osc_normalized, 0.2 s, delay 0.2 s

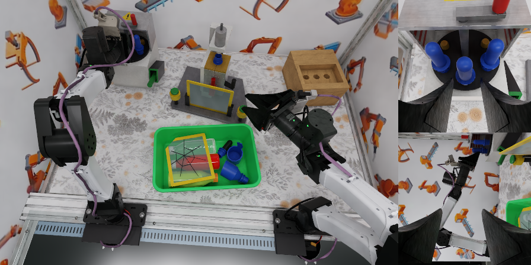R 277 -93 284, 75 66 1, 0 1 -100, 59. L 544 342 209, 95 -5 -31, -5 -100 0, 40. Camera -131 35 850, 47 1 -88, 5 -100 1

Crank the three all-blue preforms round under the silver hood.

[0.000, 0.000, 0.000, 0.000, 0.000, 0.000, -0.27, -0.007, -0.107, 0.199, 0.005, -0.107, 0.083, 0.13]
